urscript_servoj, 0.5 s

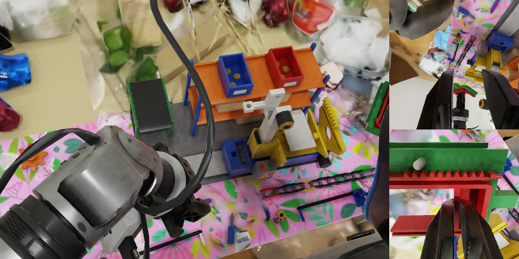R joints -105 -77 124 3 -111 -47 -37, 229 -279 124, -8 -3 -100, -71 71 4, 5. L joints -90 99 -66 -45 104 -55 45, 159 98 212, -4 -52 -85, 97 18 -16, 27. Camera 20 194 715, 40 -21 -89, -28 -95 10
servoj([-1.8326, -1.3398, 2.1719, 0.0606, -1.9446, -0.8234, -0.6394]) # right
rq_move(240) # right
servoj([-1.5636, 1.7244, -1.1572, -0.7900, 1.8076, -0.9635, 0.7913]) # left
rq_move(171) # left

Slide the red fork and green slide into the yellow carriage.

servoj([-1.7359, -1.1734, 2.2824, 0.2975, -1.9620, -0.5799, -0.6879]) # right
rq_move(255) # right
rq_move(166) # left
